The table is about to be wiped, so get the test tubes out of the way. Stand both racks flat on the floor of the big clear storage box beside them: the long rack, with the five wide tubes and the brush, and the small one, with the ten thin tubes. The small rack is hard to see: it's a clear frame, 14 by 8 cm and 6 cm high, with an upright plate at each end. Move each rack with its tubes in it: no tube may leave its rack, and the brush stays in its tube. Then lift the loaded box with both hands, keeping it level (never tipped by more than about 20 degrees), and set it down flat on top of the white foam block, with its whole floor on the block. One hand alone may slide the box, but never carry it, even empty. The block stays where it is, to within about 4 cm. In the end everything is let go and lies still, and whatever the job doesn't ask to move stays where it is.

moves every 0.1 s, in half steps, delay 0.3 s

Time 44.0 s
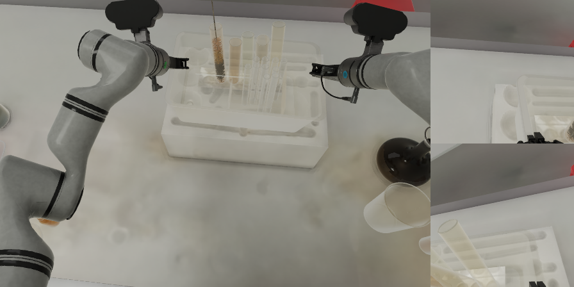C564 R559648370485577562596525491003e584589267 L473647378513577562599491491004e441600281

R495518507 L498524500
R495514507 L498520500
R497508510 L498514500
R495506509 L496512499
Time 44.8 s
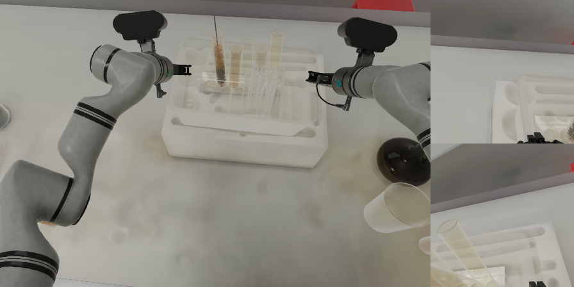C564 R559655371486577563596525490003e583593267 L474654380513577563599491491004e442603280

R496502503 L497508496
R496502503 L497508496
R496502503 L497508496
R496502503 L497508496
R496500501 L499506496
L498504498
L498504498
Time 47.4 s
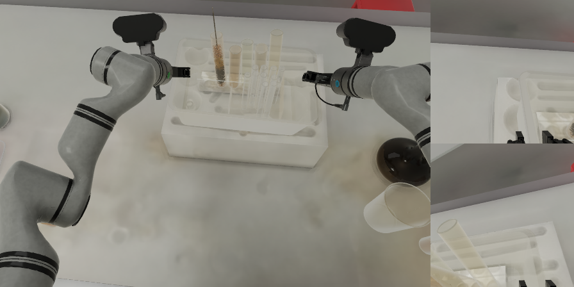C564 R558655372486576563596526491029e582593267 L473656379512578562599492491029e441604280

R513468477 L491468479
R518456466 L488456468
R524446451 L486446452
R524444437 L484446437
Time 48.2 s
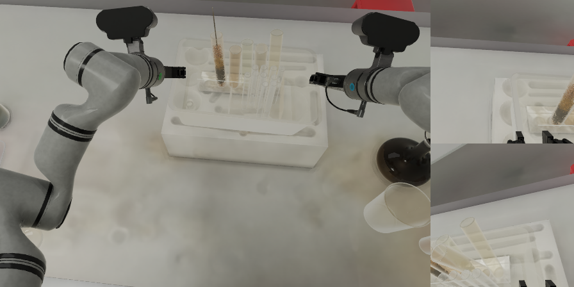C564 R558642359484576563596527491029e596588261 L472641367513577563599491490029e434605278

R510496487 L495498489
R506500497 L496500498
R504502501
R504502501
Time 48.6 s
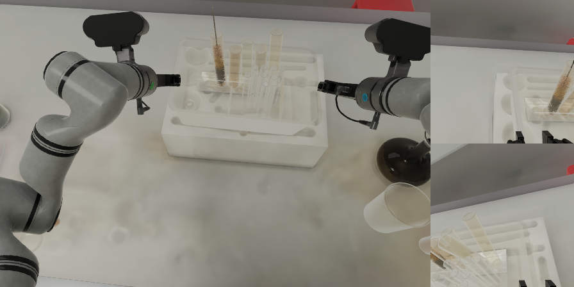C564 R560638352485576563596526491029e602585256 L470638360512577562599492490029e431606277

hold
hold
hold
hold
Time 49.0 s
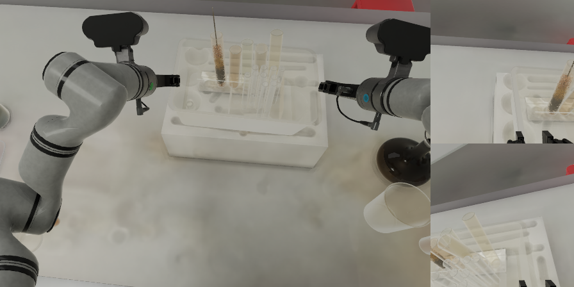C564 R561638351486576563596526491029e602585256 L470638359512577562599492491029e430606277

hold
hold
hold
hold
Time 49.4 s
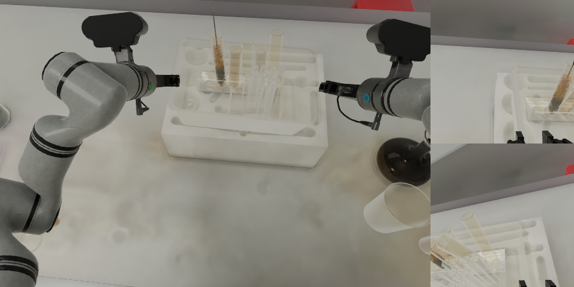C564 R561638351486576563596526491029e602585256 L470638359512577562599492491029e430606277

hold
hold
hold
hold
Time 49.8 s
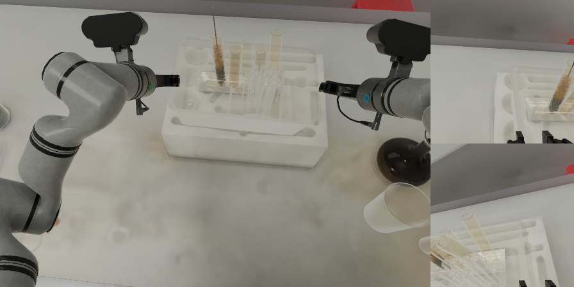C564 R561638351486576563596526491029e602585256 L470638359512577562599492491029e430606277

done
